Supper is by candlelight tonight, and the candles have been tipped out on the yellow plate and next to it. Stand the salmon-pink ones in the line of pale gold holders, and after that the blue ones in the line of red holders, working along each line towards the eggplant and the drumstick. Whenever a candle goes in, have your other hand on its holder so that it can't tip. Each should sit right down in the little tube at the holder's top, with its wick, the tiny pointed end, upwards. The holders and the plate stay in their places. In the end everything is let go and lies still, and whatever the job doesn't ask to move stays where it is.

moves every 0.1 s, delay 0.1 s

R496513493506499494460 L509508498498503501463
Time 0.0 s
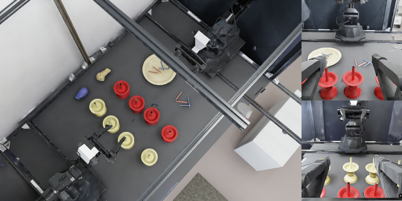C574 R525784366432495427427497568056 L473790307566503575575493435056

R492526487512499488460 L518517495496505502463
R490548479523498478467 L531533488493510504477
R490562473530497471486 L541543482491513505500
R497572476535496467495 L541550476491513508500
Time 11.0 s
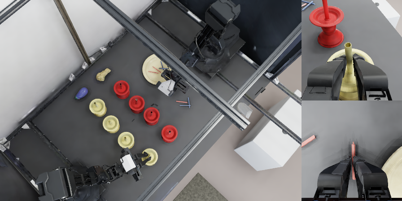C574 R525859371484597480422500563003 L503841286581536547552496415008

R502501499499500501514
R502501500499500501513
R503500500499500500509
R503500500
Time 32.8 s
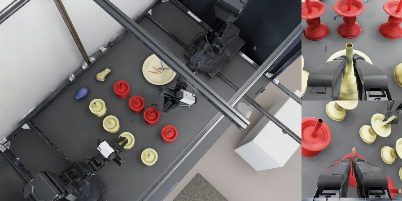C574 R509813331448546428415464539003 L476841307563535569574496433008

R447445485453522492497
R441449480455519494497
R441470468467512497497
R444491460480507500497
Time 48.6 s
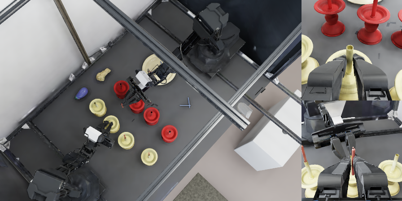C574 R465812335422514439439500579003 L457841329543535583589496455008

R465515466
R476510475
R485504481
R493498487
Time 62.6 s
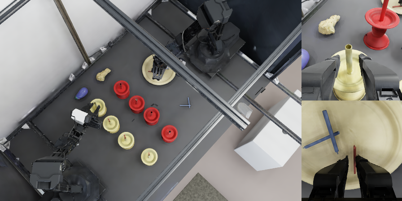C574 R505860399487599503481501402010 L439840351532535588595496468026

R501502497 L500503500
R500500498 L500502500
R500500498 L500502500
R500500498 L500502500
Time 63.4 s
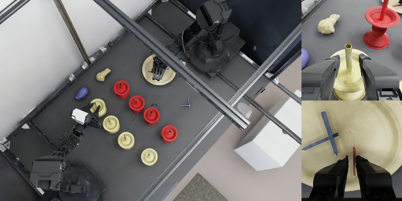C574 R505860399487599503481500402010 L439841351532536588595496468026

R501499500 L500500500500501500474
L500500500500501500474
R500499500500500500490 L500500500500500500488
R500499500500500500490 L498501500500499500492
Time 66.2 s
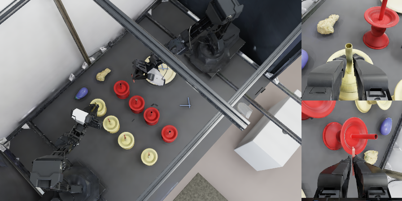C574 R476827371428558463431436533003 L439841351532535588594497467009

R469463475451523505497
R468460475450518505497
R467458474449516504497
R458462469451512503497
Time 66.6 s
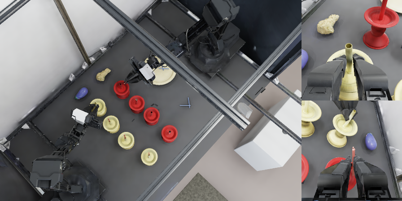C574 R467816364417534456445465576003 L439841351532535588594497467009

R451467466453510503497
R444486465470505503497
R441503466485502503497
R447511472495501503497
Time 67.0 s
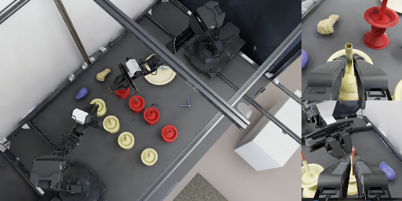C574 R450812353413516454453498588003 L439841351532535588594497467009

R455512476497500503497
R468506483498500503497
R478501488498500503497
R486495492498500503497
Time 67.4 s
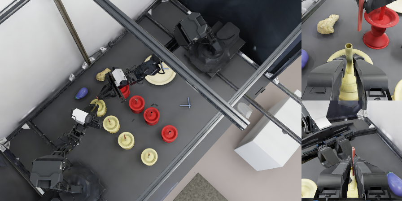C574 R438819348413515454453499588003 L439841351532535588594497467009

R491492494498500503497
R494490496498500503497
R495489498498500503497
R495489498498500503497
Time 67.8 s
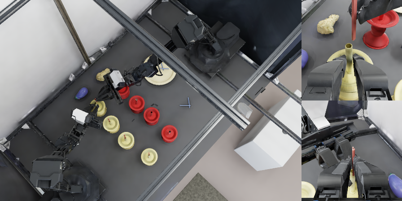C574 R437820347413515454453499588003 L439841351532535588594497467009

R495489498499500503497
R495488498499500503497
R497492499
R498494499
R499496500
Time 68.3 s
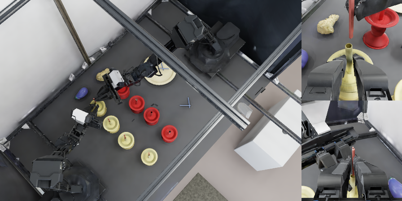C574 R436818346412513454453499588003 L439841351532535588594497467009

R499498500
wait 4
R499502499
R499505498
R499507497
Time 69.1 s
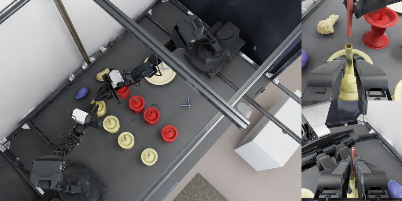C574 R436818346412512454453499588003 L439841351532535588594497467009

R499507497501499499497
R500507497
R500506498
R500504499
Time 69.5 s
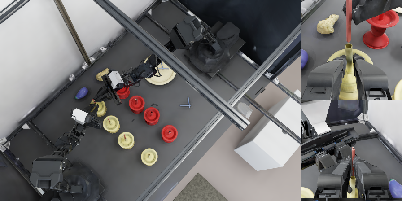C574 R435819345413513453452498588003 L439841351532535588594497467009

R500502499
R500503500
R500503500
R500503500
hold
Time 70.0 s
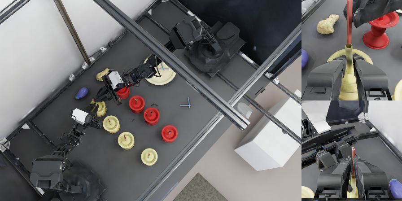C574 R435820345413513453452498588003 L439841351532535588594497467009

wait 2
R500500500
R500501500
R500503500
R500504500
R500505500
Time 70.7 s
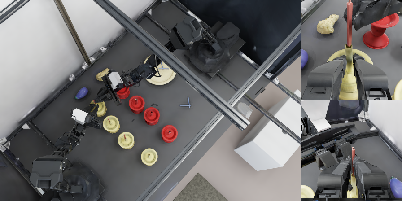C574 R435821345413514453452498588003 L439841351532535588594496467009

R500505500501500499497
R500503500
hold
hold
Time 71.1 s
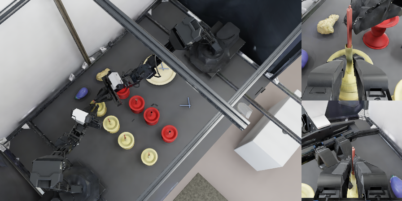C574 R435822345413514453452498588003 L439841351532535588594496467009

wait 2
R500502500
R501503500
R501503500500500500514
R500501500500500500513
R500501500500500500510
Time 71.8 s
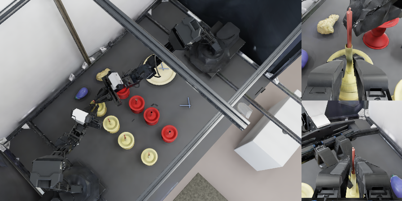C574 R435822345413515453452498588014 L439841351532535588594496467009

hold
hold
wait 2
R508488504 L500501500500500500518
R516476508 L500500501500500500518
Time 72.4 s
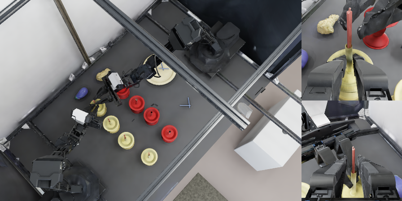C574 R436821346413515453452498588016 L439841351532535588594496467018

R532458517 L498496495500500500514
R544446524 L495491489
R553446529 L488484481
R558453532 L483481474500499501500
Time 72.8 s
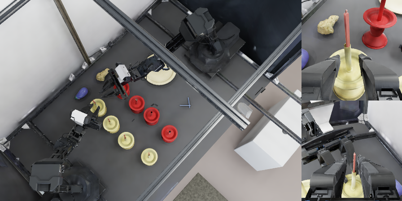C574 R448806352413514453452497588016 L438838348533535588594496467025

R566479525498499490500 L467481483502491508500
R572502515498498480500 L454484493503483514500
R571532499499498469500 L441488497499476518500
R567550487500498463500 L434490497496472519500
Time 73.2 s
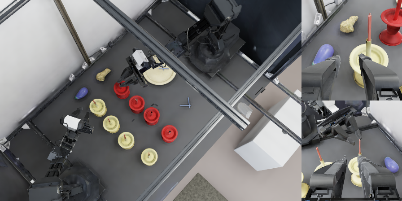C574 R471801358417529451452510587016 L422831344512535593598511483025

R564562481502500459500 L450497484482477511500
R563564480504501457500 L469502473472482500500
R566563483508503458500 L500493482479493497500
R544542491507502473500 L515488494490501496500
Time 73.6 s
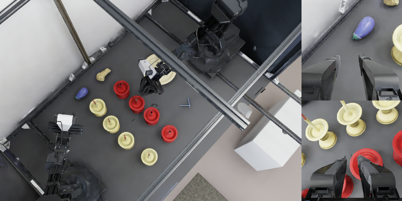C574 R491821351441566453465531588016 L408833337488557581598518502025

R520520497505500488500 L520489502497507495500
R503507501503500497500 L513491504499507494500
R500504501 L508491506502505492500
R522522495505503484500 L533480508503513484500
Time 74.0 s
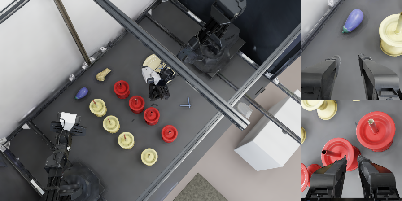C574 R496825350448573456467530590016 L414832335496561579598518492025

R549538494511506471500 L558465509505521480500
R571545493516506463500 L580452509507528477500
R579539500521507463500 L588448503506530479500
R580533507524508464500 L585454495503530484500
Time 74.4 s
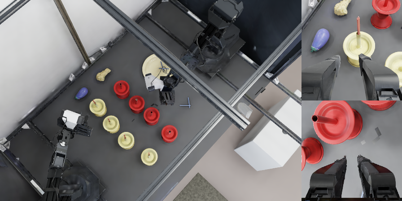C574 R515838347478594473488525596016 L437819335530555578594498466025

R570525512524507471500 L582461485500530490500
R561520514522506477500 L581467478496530494500
R537519510515503487500 L580477468492529501500
R517519506507501494500 L578485462489528507500
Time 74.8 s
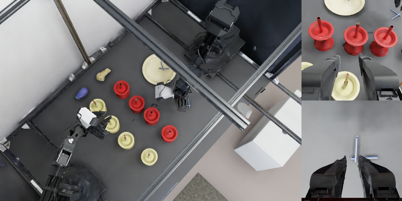C574 R535847350506600498499502600016 L466808325559554560576488437025

R505514503503500498500 L575490457491524513500
R502509504 L572491456493521517500
R503507505 L573495463499516516500
R502505506 L573498471504511515500
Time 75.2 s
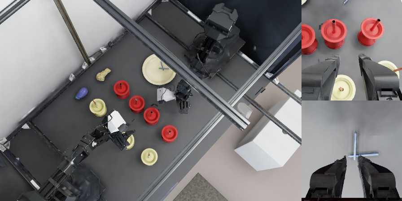C574 R536849349507600499500501600016 L491808307561570537561489422025

R503504506 L568513487507507510500
R503504506 L564526498508506505500
R503504506 L551542512506503502500
R502503505 L543550517503502500500
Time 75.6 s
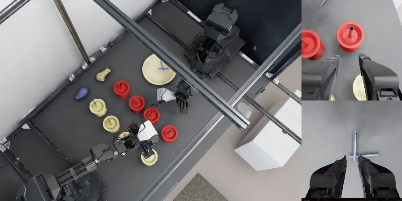C574 R536850350507600499500501600016 L511818304556574538557499418025

R502503504 L532547516
R501502502 L526540513
L518528509
L513518506
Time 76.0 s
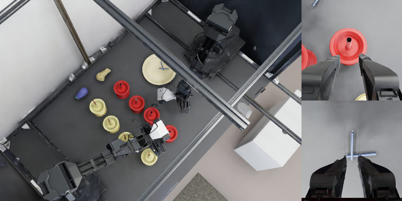C574 R536851351508600500500500600016 L519835308556574538557499418025

L509508504
L507503503
L505499502
L505498502
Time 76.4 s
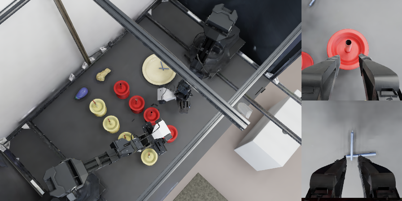C574 R536851351508600500500500600016 L520838309556574538557499418025

L504496502
L504497501
L504497501
L504497501
L503497501
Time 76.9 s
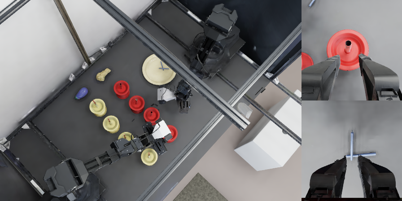C574 R536851351508600500500500600016 L521837309556573538557499418025

L502498500
hold
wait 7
R498504500500501500500 L502503501
R497509499 L503506502
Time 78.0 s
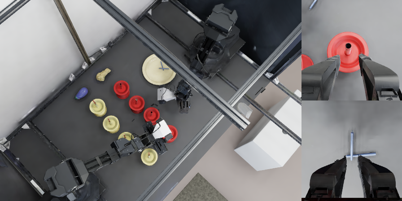C574 R536851351508600500500500600016 L521837309557573538557499418025

R496513498500502500500 L505507503
R495515498 L506509504
R496514499 L506510504
R497513500 L506510504
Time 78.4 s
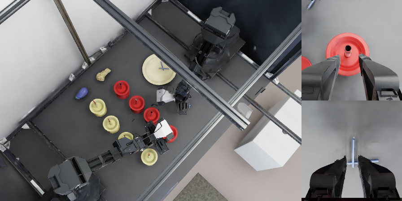C574 R535856350508600501501499600016 L523841310556573538557499418025

R498511500 L505508503
R499510500 L504506503
R499509501 L503503503
R499508501 L502502502
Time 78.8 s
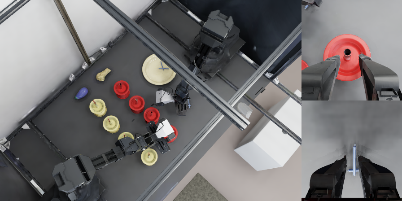C574 R535859350508600501502499600016 L525844311556573538556499417025

R499505501
R499503501
R500502501 L501498501
L501498501
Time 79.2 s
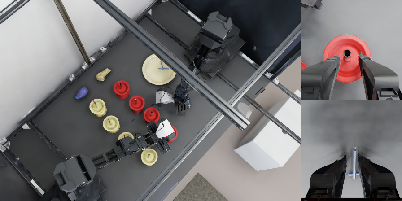C574 R535860350508600501502499600016 L525844311557573538556499417025

hold
hold
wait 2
R499500501500501500484 L500499501500500500474
R500501501500501500484 L500499501500500500474
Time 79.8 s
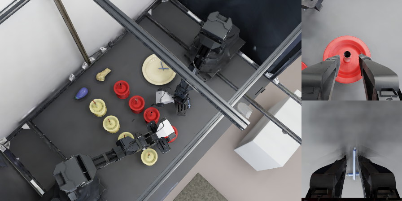C574 R535861350508600500502499600005 L525844311557573538556499417012

R500501501500501500495 L499500500500499500488
R500500500 L499500500500499500491
L500501500500500500491
L500501499500501500491
